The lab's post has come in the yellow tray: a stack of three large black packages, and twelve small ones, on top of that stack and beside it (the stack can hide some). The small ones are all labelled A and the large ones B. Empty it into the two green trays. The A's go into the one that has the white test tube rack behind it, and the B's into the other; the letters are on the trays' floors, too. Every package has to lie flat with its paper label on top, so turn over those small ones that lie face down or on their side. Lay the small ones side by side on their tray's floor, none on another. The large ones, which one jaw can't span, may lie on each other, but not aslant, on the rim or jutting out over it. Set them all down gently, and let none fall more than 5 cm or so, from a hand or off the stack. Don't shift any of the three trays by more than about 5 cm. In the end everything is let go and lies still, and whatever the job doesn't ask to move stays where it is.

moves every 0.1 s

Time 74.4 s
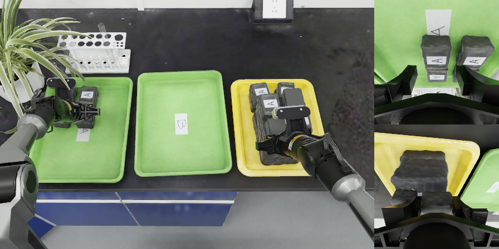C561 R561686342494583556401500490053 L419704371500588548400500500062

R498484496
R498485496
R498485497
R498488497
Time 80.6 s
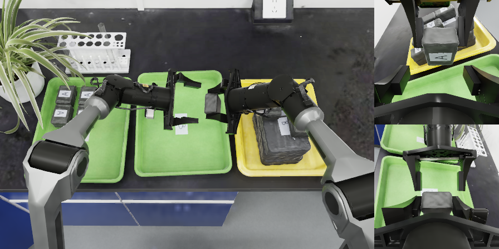C561 R515676361434569530507466594053 L509681365592538508493536407085

R501496500 L501497496
R501497501 L500499498
hold
hold
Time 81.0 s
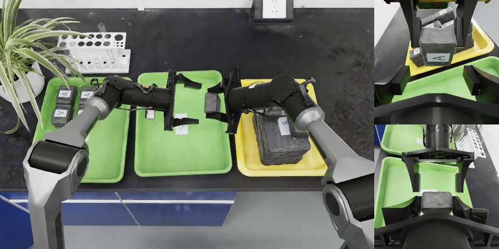C561 R515675361433568530506465594053 L509681364593537507493535407085

hold
hold
hold
hold
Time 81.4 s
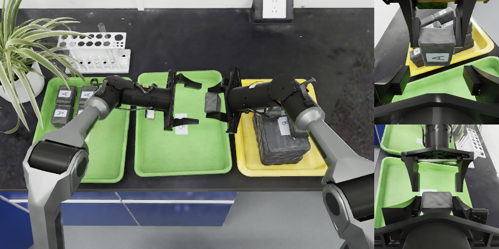C561 R515675361434568530507465593053 L509680364593537507493536407085

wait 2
L509502500
L516503500499500500500
L520504501
L517505503499499499500
L513507505
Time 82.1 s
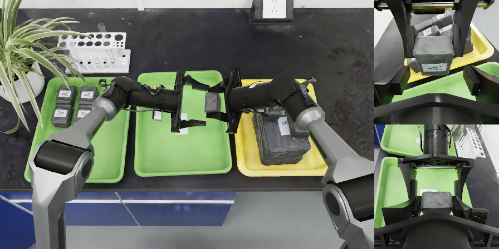C561 R515675361434568530507465593053 L514680362593536506492536407085

L511507507
L510507507
L510506506
L509505505
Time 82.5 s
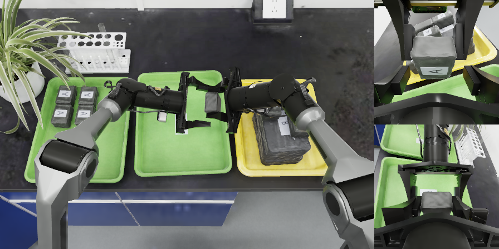C561 R515675361434568530507465593053 L517682363593536506492535407085

L509505506
L508505506
L506504506500498501460
L504503505500498501460
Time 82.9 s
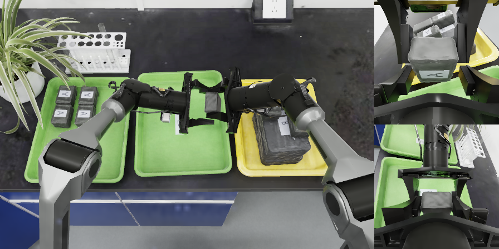C561 R515675361433568530507465594053 L519683363593536506493536407062

L502502505500498501460
L501502503500499501460
L501502503500499501460
L501502503500499501460
